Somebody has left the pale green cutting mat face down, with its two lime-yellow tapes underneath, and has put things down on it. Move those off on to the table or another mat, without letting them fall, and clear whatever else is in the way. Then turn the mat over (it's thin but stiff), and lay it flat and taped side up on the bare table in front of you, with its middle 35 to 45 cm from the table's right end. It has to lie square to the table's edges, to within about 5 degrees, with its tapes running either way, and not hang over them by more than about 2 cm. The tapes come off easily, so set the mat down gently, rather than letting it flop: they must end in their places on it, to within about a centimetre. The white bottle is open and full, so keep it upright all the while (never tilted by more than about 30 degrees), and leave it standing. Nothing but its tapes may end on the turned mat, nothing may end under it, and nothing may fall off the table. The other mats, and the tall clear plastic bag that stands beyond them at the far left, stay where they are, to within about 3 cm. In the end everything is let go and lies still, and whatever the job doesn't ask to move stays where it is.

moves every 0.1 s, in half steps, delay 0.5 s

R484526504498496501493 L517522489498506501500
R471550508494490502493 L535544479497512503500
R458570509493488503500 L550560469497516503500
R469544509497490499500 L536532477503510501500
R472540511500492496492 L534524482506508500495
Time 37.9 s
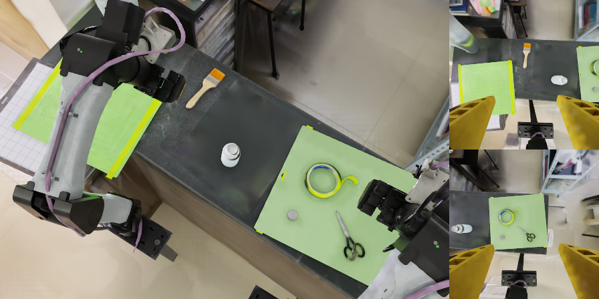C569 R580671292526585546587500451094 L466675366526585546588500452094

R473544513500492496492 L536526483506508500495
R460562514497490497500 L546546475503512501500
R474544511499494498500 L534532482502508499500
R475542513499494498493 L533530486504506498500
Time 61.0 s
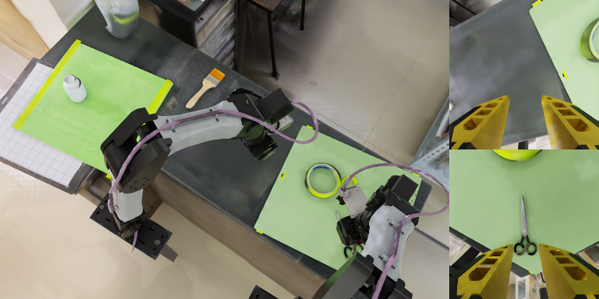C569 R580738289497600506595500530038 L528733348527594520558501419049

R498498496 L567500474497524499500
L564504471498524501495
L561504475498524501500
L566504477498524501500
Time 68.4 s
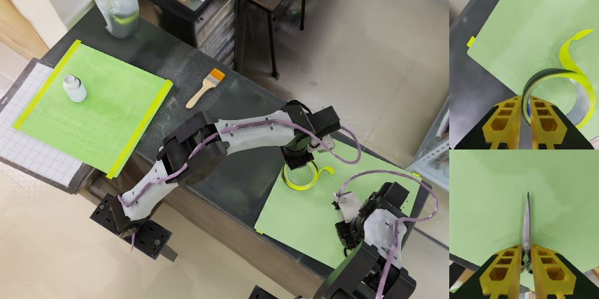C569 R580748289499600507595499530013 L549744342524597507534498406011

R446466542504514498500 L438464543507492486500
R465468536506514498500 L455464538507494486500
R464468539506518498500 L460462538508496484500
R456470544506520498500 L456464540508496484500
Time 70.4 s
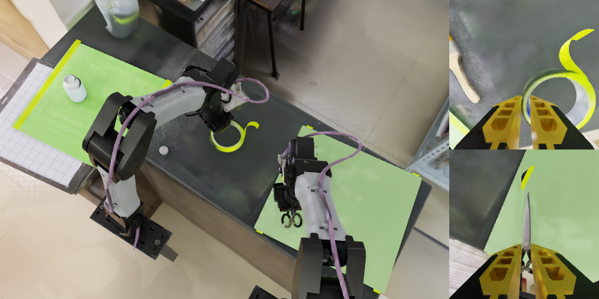C569 R540739309501600505600499507013 L498741367523596515560498420011

R424492557503524501500 L432478535509498490500
R438494543503518501500 L448476530510498492500
R439492540503520501500 L449478528510498492500
R437492541501522502500 L446478527508500492500
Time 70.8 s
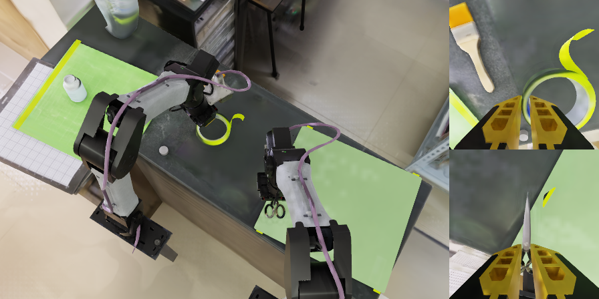C569 R530739314501600505600499500013 L488740372522596516564498423011

R423492554503522501500 L431478533508498492500
R437494541503516501500 L444478527508498494500
R437494537501518502500 L449478528508498494500
R436492539501520502500 L447478533508498494500
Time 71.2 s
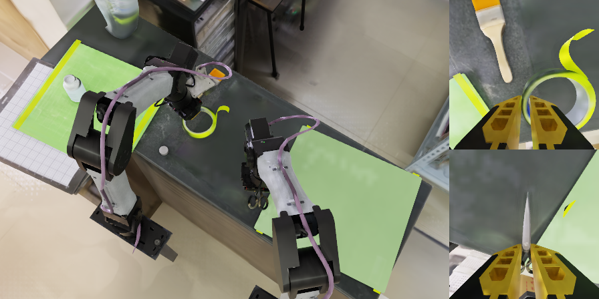C569 R520739320502600505600499493013 L477740376522596518568498427011

R422494552501522502500 L433476541508496494500
R435496538501516502500 L446480537508498494500
R435496531501518502500 L449486534508500494500
R436496533498520501500 L447490533507500495500
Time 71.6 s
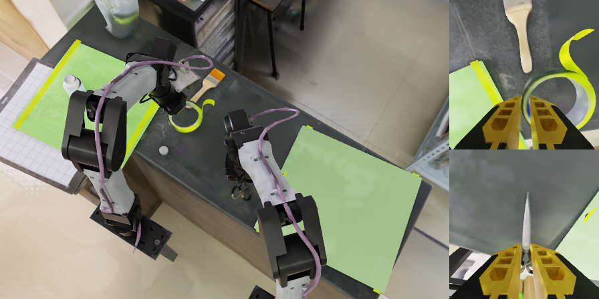C569 R510739326502600506599498486013 L467740380521596519571498430011

R422494547501522502500 L433488541507496495500
R437498535501516502500 L447486535507498495500
R443502524498516501500 L447486535507498495500
R446504522496516500500 L445488534507498495500
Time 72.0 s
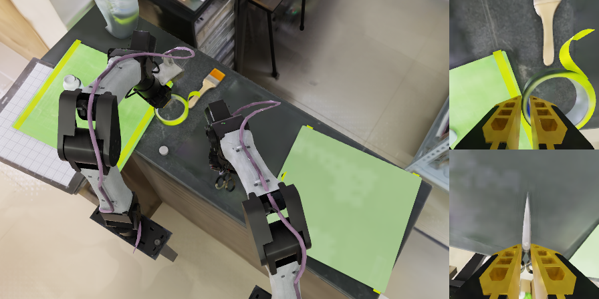C569 R500739333503600506598499478013 L456739385521595522575499434011

R437508535498518501500 L434490538507496495500
R432516530498516501500 L422498541505494496500
R437520522496516500500 L425502540505496496500
R454516515496512500500 L447502533505498496500
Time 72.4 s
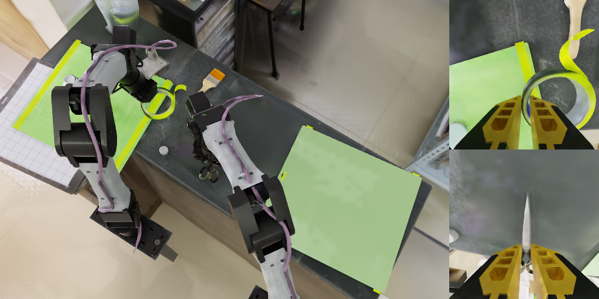C569 R490739339503600507596499471013 L446739390520595523578499438011

R465522510497510499500 L456508525507500495500
R476524505497510499500 L466508523507500495500
R477524507498508501500 L469508524507500497500
R482522508 L475510523507500497500
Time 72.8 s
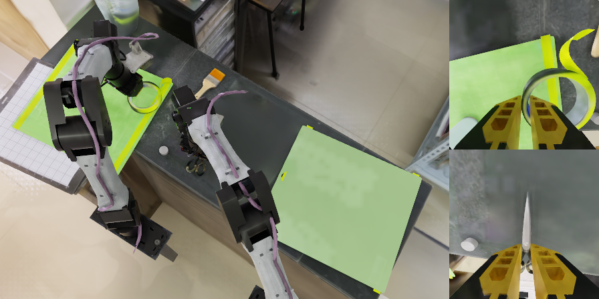C569 R480742345503600507593500464013 L434740396519595524582499443011

R484518504 L482508520510502498500
R486512504 L487508521512502497500
R486514504 L488508522512502497500
R486516504 L490508517509502496500
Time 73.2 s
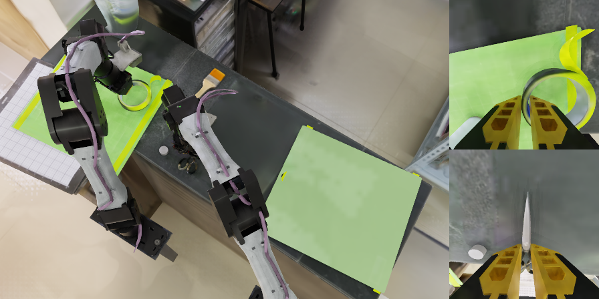C569 R476745347504600506592499460013 L427744397518596523584497445011

R486514504 L492512512507504497500
R486512504 L496510510507504497500
R487510505 L496510512509504496500
R487510505 L498508510507502497500
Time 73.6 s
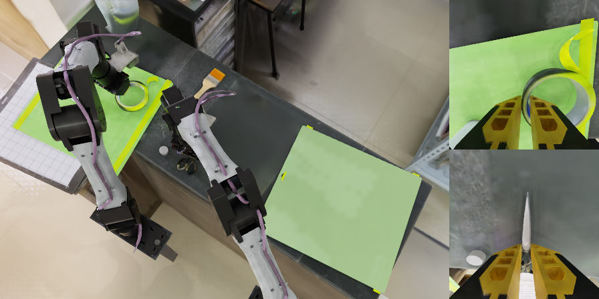C569 R476747347504600505591498459013 L425746399518595524584498446011

R486510504 L498506505507502497500
R488508503501500502519 L499504503507502495518
R491504504503500501519 L499502503505502496518
R494498507503500501512 L497500503505502496512
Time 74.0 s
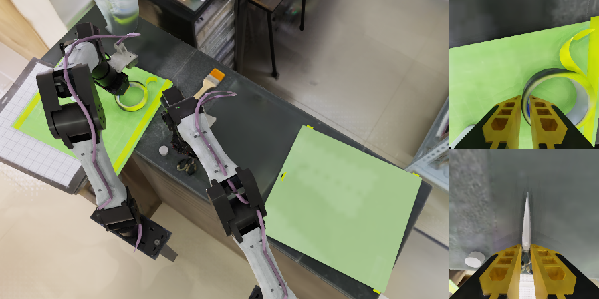C569 R476747347504600505591498459013 L425748400518595524584498445011

R497496508 L497500503506502498500
R500496504 L497500503506502498500
hold
R504500498 L502496504
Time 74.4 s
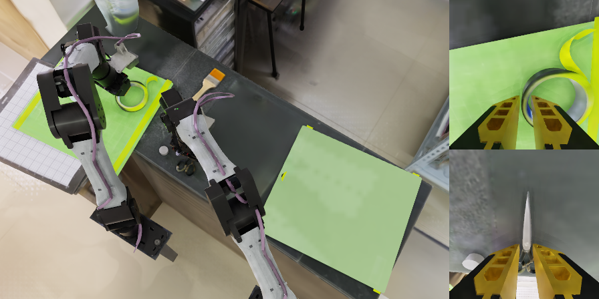C569 R475749346504600504591498459030 L425749400518595524584498445027

R503500497 L502494504
R503500497 L501496502
R504500498
R504500498 L499496498
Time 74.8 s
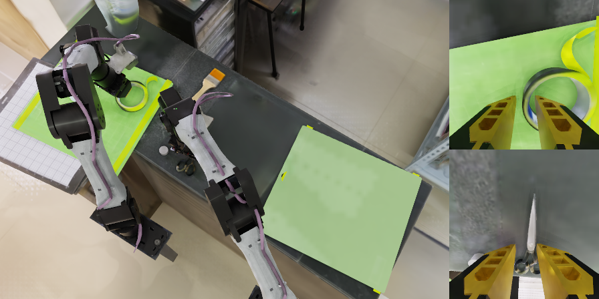C569 R474749347503600506591500459031 L424749400519595526583498445028

R503500497 L499496498
R503500497 L500496500
R504500498 L498494501
R503500497 L498494501
